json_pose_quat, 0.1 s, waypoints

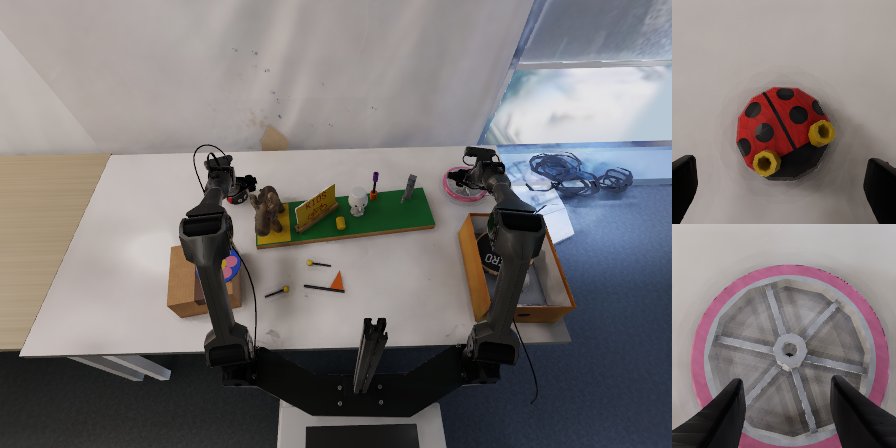R 551 -384 76, 55 -11 -83, -20 -98 0, 49. L 530 393 67, 47 16 -87, 31 -95 0, 97. Camera -196 46 966, 55 1 -84, 0 -100 -1
{"right": {"position": [0.551, -0.384, 0.076], "rotation": [0.029, 0.952, -0.097, 0.290], "gripper": 0.049}, "left": {"position": [0.530, 0.393, 0.067], "rotation": [0.041, -0.954, -0.152, -0.255], "gripper": 0.097}}

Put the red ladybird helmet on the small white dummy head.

{"right": {"position": [0.556, -0.388, 0.084], "rotation": [0.030, 0.948, -0.101, 0.301], "gripper": 0.050}, "left": {"position": [0.530, 0.393, 0.068], "rotation": [0.041, -0.953, -0.152, -0.258], "gripper": 0.098}}
